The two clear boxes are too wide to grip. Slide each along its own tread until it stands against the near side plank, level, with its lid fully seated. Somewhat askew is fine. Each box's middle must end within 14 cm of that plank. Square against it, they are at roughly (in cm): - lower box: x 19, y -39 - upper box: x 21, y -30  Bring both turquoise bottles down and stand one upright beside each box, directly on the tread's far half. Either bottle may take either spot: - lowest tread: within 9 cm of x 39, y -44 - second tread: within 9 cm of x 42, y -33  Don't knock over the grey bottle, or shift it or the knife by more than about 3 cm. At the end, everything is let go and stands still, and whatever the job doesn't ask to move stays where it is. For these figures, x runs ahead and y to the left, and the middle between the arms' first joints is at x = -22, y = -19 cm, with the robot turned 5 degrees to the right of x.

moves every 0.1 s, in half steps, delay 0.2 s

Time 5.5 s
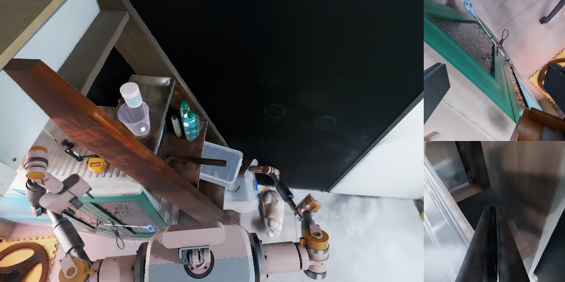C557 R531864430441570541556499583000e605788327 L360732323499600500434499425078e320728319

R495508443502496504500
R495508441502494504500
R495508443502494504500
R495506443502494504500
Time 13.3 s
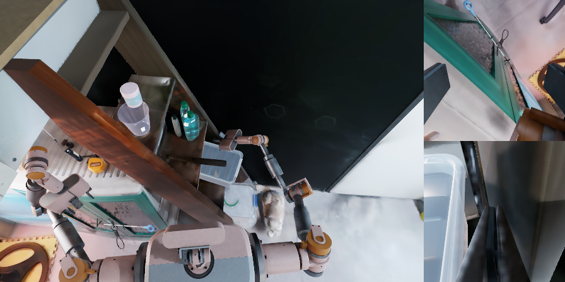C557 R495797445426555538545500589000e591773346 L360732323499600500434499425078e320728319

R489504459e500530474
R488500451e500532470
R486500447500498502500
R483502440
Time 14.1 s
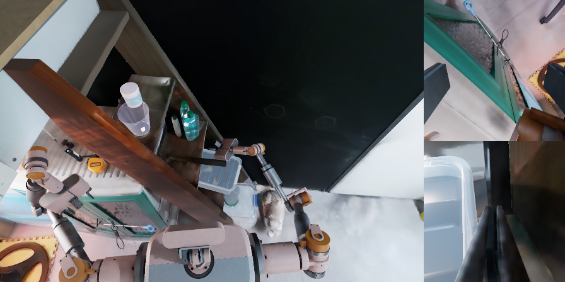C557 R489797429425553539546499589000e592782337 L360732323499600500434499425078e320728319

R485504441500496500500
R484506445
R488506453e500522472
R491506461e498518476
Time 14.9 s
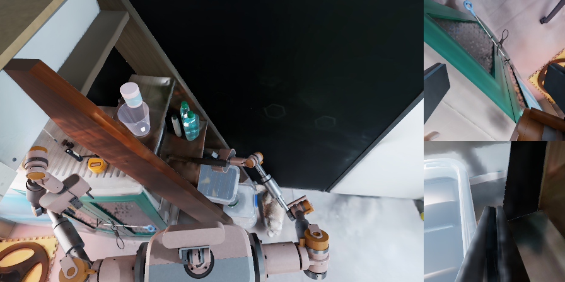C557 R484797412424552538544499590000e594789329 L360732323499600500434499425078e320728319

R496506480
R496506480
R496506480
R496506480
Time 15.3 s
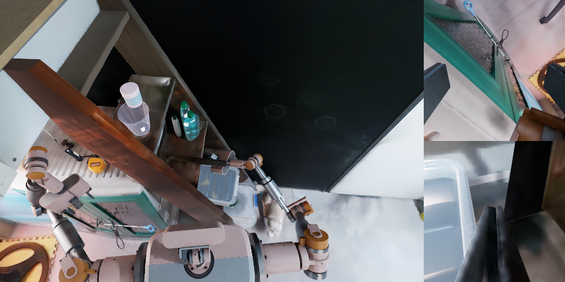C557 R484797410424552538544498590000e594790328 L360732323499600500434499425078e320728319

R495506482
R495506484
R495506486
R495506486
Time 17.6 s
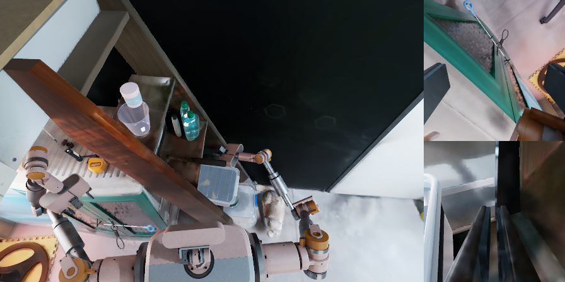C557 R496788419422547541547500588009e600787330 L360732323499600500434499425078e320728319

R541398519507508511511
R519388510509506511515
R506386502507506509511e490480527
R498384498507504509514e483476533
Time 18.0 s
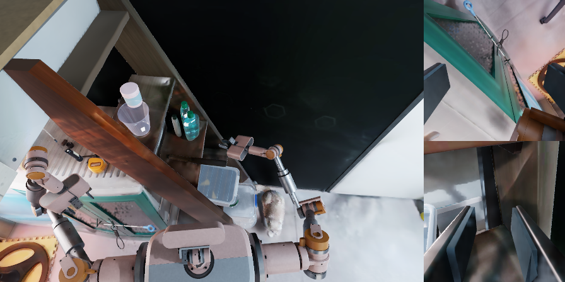C557 R506769424421538549553501585032e606784331 L360732323499600500434499425078e320728319

R498382498507504509511
R493384493507504507512
R485386489507504507509
R473390482505506506509
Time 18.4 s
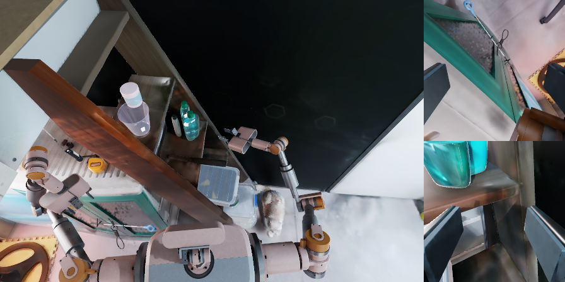C557 R507749424421532552555501583050e604779337 L360732323499600500434499425078e320728319

R466392475506506504506e444466544
R453400466506506502500e428464544
R443406459504506502500
R437414455504506500500
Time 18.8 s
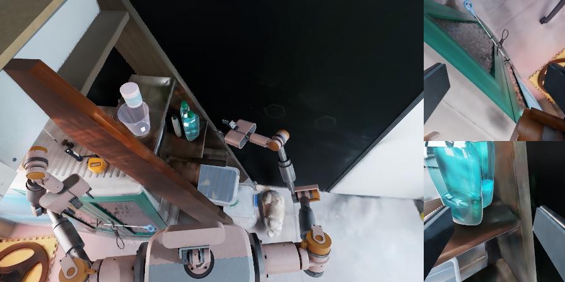C557 R502728421422527557559500581064e598772345 L360732323499600500434499425078e320728319

R437418455502506498500e409452537
R445434459e406464525
R453444466502502502500
R475470482
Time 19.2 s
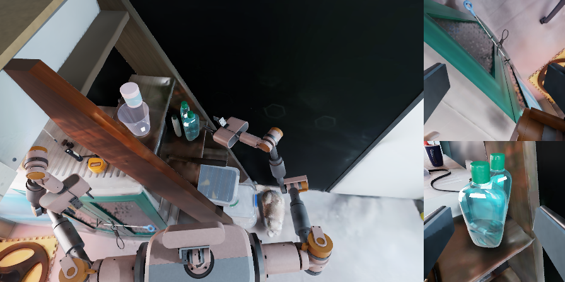C557 R489709412425527561563500577064e582762354 L360732323499600500434499425078e320728319

R492490495e482496501
Re490502499
hold
hold
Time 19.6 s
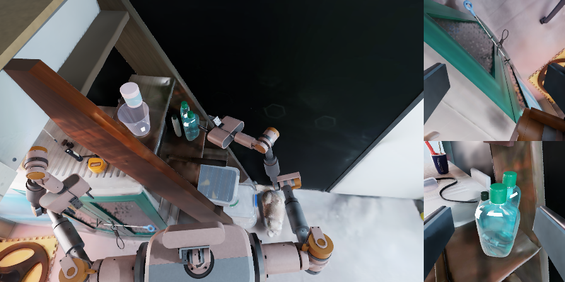C557 R485703409426525562564499577064e574759356 L360732323499600500434499425078e320728319

hold
R485506515
R471512532
R463516539
R461518541e453508488
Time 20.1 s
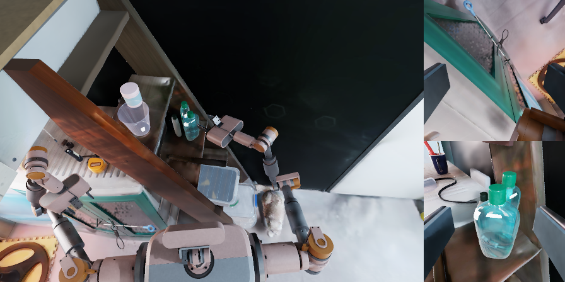C557 R484704410426525562564500577064e573759356 L360732323499600500434499425078e320728319

R459518539e449508488
R455516537
R457516537498502500493
R459516535498502500494
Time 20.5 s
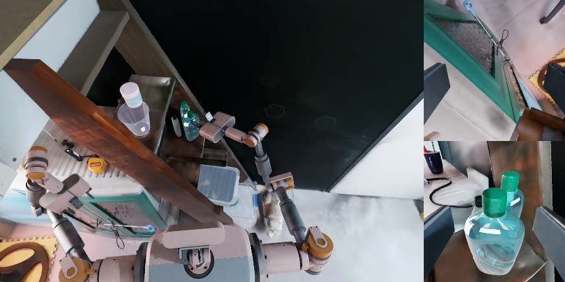C557 R476707419426526562564500577064e565760354 L360732323499600500434499425078e320728319

R472510520
R479508516
R478506518
R483506513
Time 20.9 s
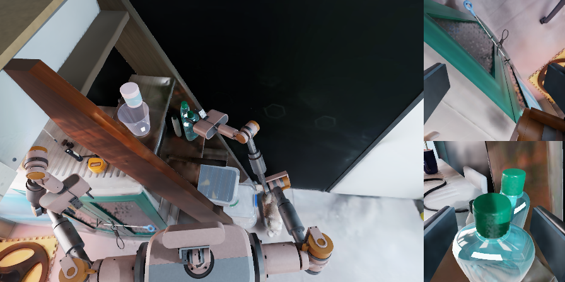C557 R469711425426526562565501576059e561759353 L360732323499600500434499425078e320728319

R492502503500498500460
R498500500502498500460
R500500500500500500460
R500500500500500500471
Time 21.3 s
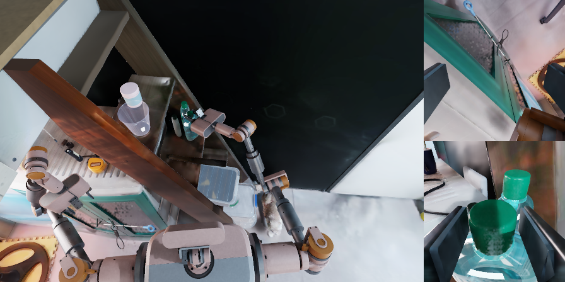C557 R466711427426526562565500576040e560759353 L360732323499600500434499425078e320728319

R498500500500500500472
R500500500500500500472
R502488500
R504478500
R504472500
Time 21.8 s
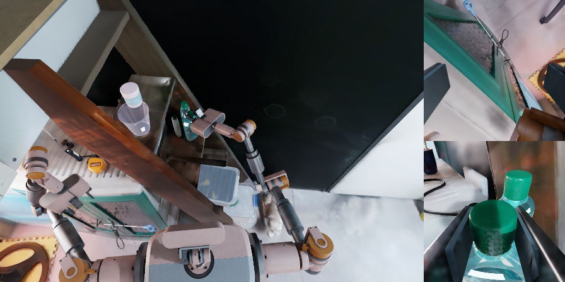C557 R466711427426526562564500577029e560758354 L360732323499600500434499425078e320728319

R504466498e487480507
R502478498e488488503
R500490500
hold
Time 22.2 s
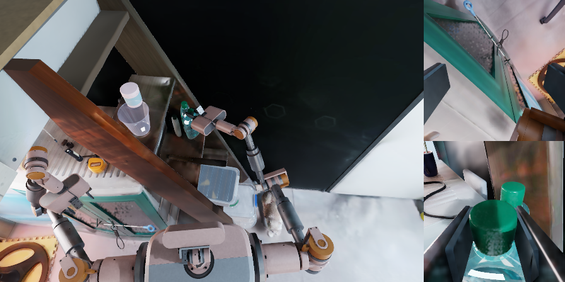C557 R467707427426527562564500577029e559756355 L360732323499600500434499425078e320728319

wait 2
R526498496
R555498492
R569500493
R571500496
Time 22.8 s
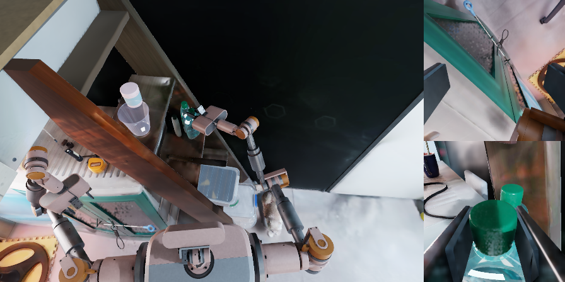C557 R468706426426527562564500577029e559755355 L360732323499600500434499425078e320728319

R570500502500498500490
R570500508500496500490e528512498
R569500518500494500490e524508498
R564498525500492502490
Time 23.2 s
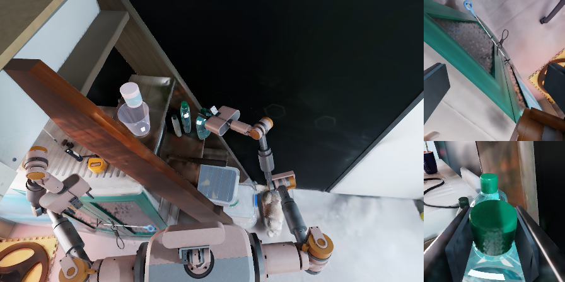C557 R482706425426527561563500577029e567758355 L360732323499600500434499425078e320728319

R558516529498490502490
R552534528498490502490
R535552519
R519564512e498544472
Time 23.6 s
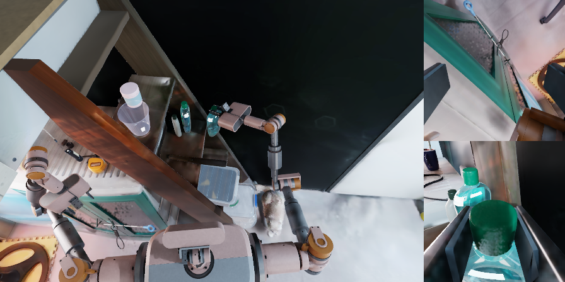C557 R496707430421526556558499582029e574760355 L360732323499600500434499425078e320728319

R506570504e489550465
R500568500
R498570498
R498570498
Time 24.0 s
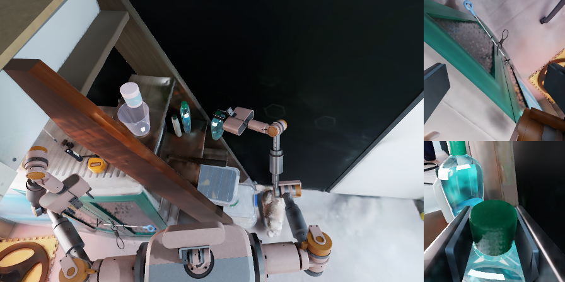C557 R500721432421526555557500582029e575769349 L360732323499600500434499425078e320728319

R498570500
R498572500
R498572498
R498572498
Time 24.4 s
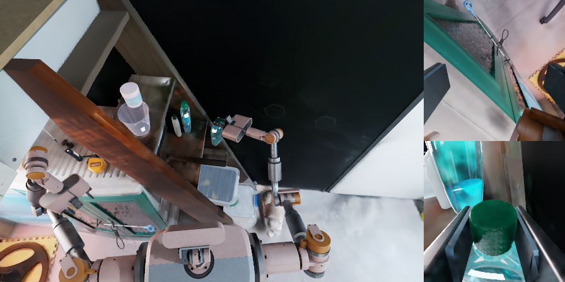C557 R499734432420526555557500583029e576777342 L360732323499600500434499425078e320728319

R498570500
R498570500
R498572498
R498572498
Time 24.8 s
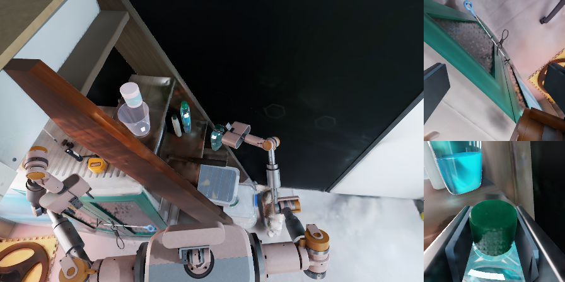C557 R499747432420526555556500583029e576784335 L360732323499600500434499425078e320728319

R496572498
R496572498
R498570498
R498570498
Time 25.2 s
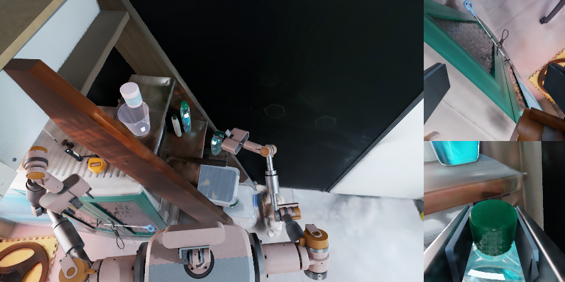C557 R499763432420526555557500582029e577790327 L360732323499600500434499425078e320728319

R498544498
R498538500
R498540500
R498542500
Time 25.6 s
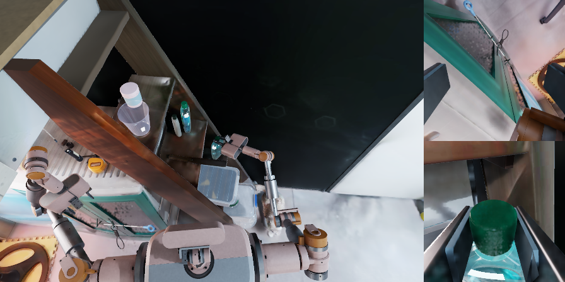C557 R499774432421527555557500582029e577794322 L360732323499600500434499425078e320728319

R498526498
R498520498
R500520500
R500522500
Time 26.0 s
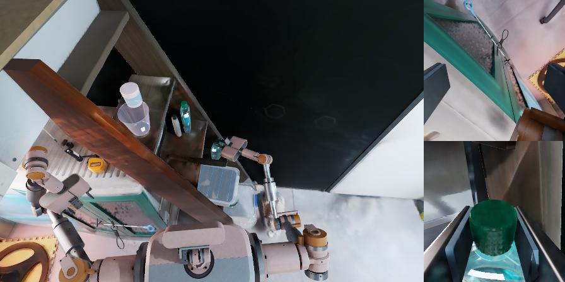C557 R498780432421526555557500582029e577795319 L360732323499600500434499425078e320728319

R498518498
R498514498
R498512500
R498514500
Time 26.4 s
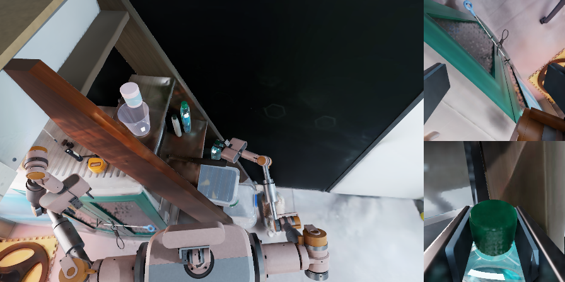C557 R498784432421526555557500582029e577796317 L360732323499600500434499425078e320728319

R498514500
R500508500
R500504498500498500520
R498502498500498500520
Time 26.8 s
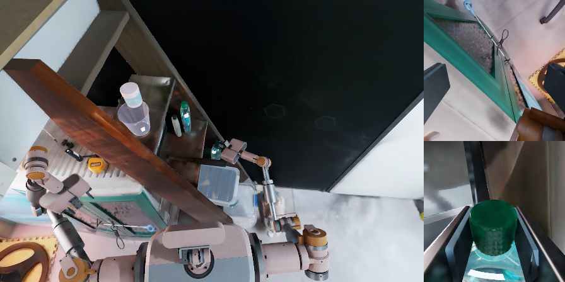C557 R498786432420526555557500582029e577797317 L360732323499600500434499425078e320728319

R500502500500500500514
hold
hold
hold
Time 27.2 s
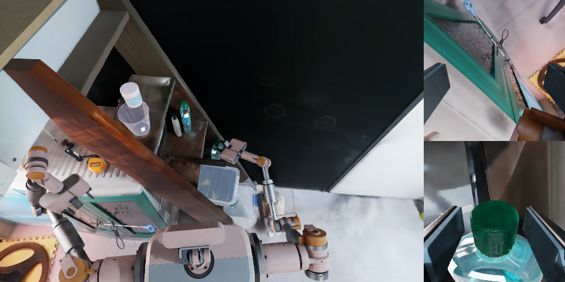C557 R498786432420525554556500583048e577797316 L360732323499600500434499425078e320728319

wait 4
R519494485
R541486469
R551470466500500500507
R551460468500500500507
R530428480500500498505
R511402491
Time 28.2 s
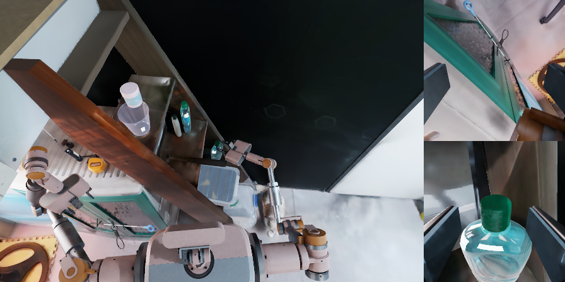C557 R504783427420525554556500583053e581798314 L360732323499600500434499425078e320728319

R502384498
R498382500504502500500
R496382500504502500505
R494382500502502498505
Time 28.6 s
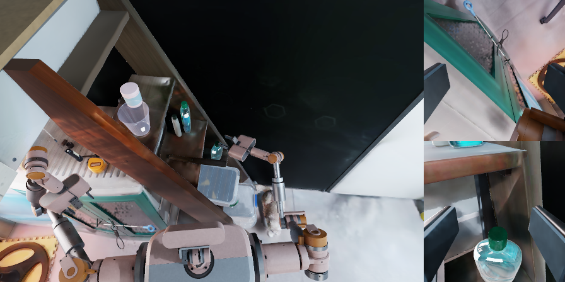C557 R508763424420526554556501583057e584794322 L360732323499600500434499425078e320728319

R486382501
R476382500504502500500
R460390501504504500500
R450394502
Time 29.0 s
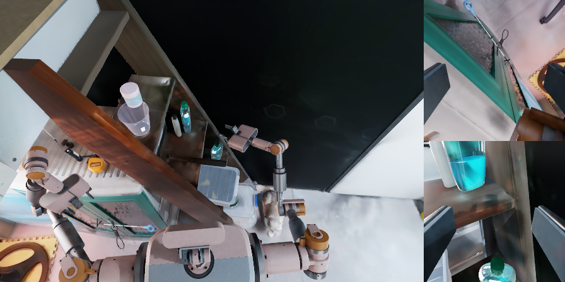C557 R507743425421527555558501582062e582786333 L360732323499600500434499425078e320728319

R434404501502504498500
R424410502502506500500
R416418501502506500500
R416424501502506500500
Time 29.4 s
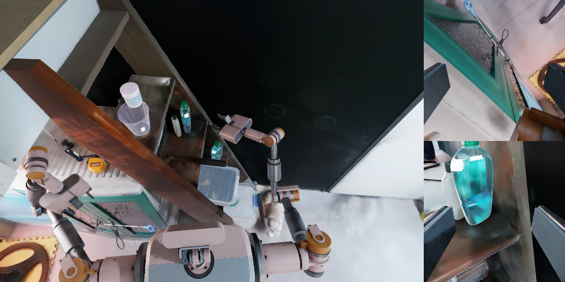C557 R497722425423526558560501580062e574773345 L360732323499600500434499425078e320728319

R430438500
R444450499500504498500
R470472500
R488488499
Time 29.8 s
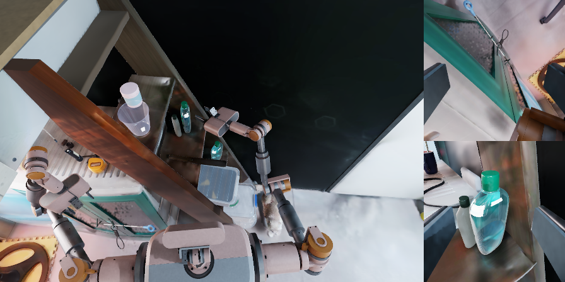C557 R480707426426526562564500577062e562761352 L360732323499600500434499425078e320728319

hold
hold
hold
hold
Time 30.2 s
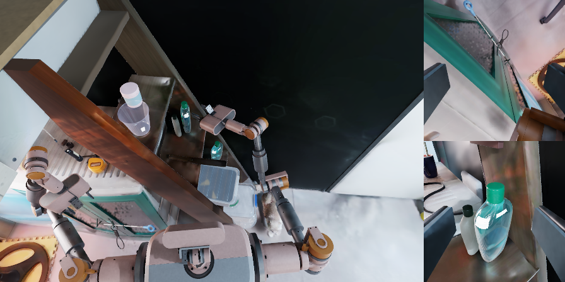C557 R477704425426526562565500576062e559757354 L360732323499600500434499425078e320728319

R480508518
R461514537
R450520544
R448520544
R446520546
R451518540e487480507
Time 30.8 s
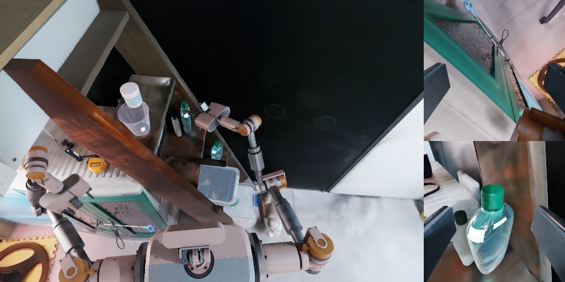C557 R472707432427526563565500576062e556756354 L360732323499600500434499425078e320728319

R466512525e499486508
R474510520500498500493
R474508522500500500493
R478508520
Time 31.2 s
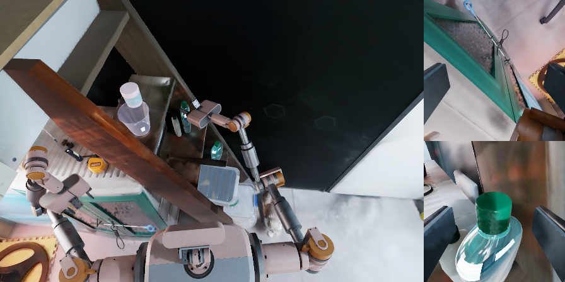C557 R462710440426527562565500576060e553753354 L360732323499600500434499425078e320728319

R485504509500500500460
R496502502500498500460
R500500500500500500463
R500500500500500500472
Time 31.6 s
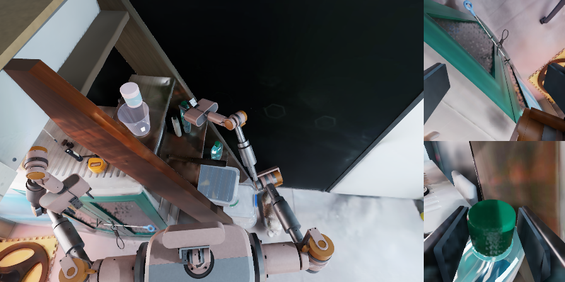C557 R458712443427527562565500576037e551751354 L360732323499600500434499425078e320728319

R500500500500500500472
R500498500500500500472
R502488500
R504480500
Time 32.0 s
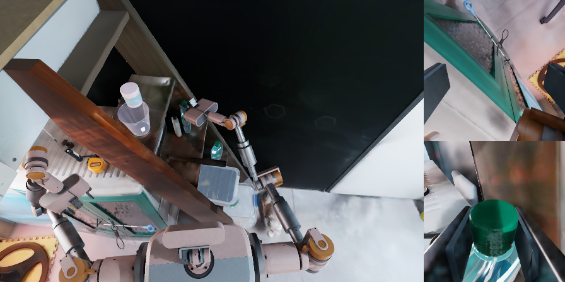C557 R458712443426527562565500576029e550751354 L360732323499600500434499425078e320728319

R504470498
R502466498
R500478498
R496490496e492498497
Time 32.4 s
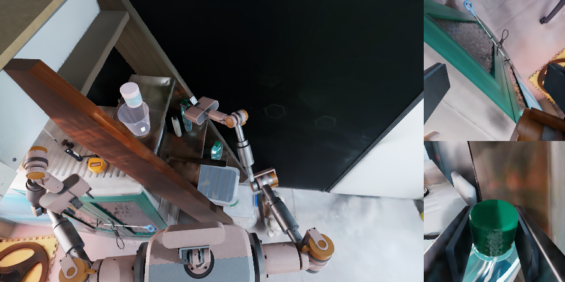C557 R459708443427528562565499576029e544750352 L360732323499600500434499425078e320728319

Re508502505
Re510502505
Re510502505
R528498496
R555500492
R571500492e563524519
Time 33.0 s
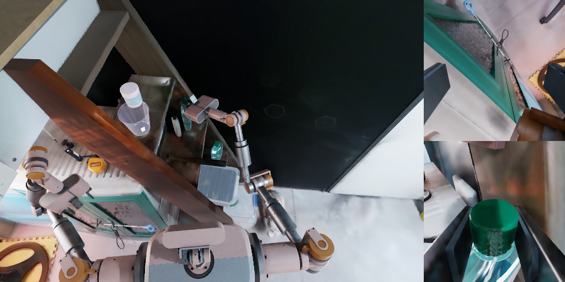C557 R459706443427527562564500576029e539749350 L360732323499600500434499425078e320728319

R573500492e572522522
R573502490502498498490
R571500486
R572500482500496500490
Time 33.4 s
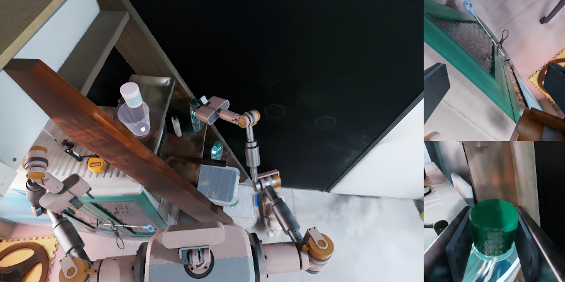C557 R473706440426527562564500577029e550753353 L360732323499600500434499425078e320728319

R570500480500494500490e563516509
R570500478500494502490e565516509
R572502478502494500490
R570506478
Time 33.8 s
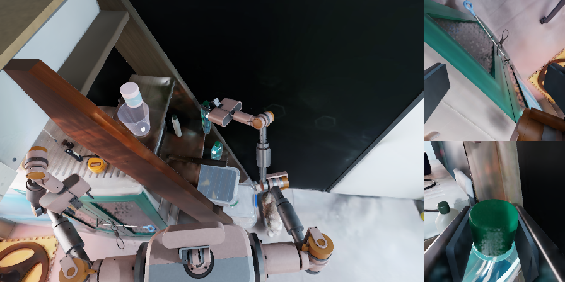C557 R487706436424527559561500579029e560757354 L360732323499600500434499425078e320728319

R570508480500496500490
R568516483500494500490
R569520488
R567528489498496500490
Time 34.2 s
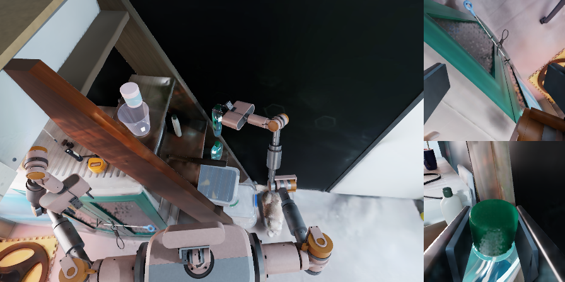C557 R500707431421526556558499582029e569760354 L360732323499600500434499425078e320728319

R565534491
R563540495500498502490
R558542497
R556546499498498500490
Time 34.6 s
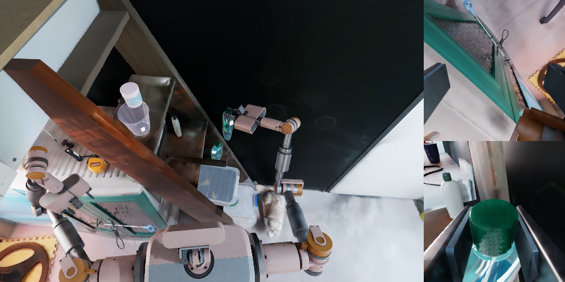C557 R513713429420526553555499583029e577765352 L360732323499600500434499425078e320728319

R554548500
R552552500
R548556500
R540562499500498502490
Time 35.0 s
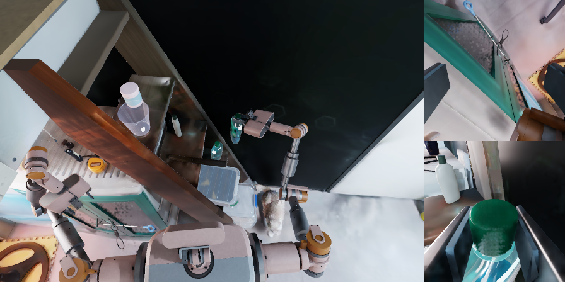C557 R524722429419526552554499584029e584772347 L360732323499600500434499425078e320728319

R534564499
R528568500
R524570500
R516572499
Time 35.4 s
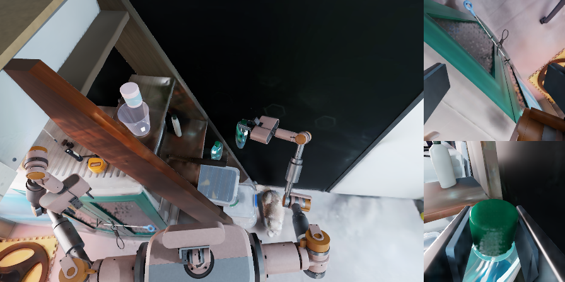C557 R532734428418526551553499585029e588779340 L360732323499600500434499425078e320728319

R512572499
R506574500
R504574500
R502574498
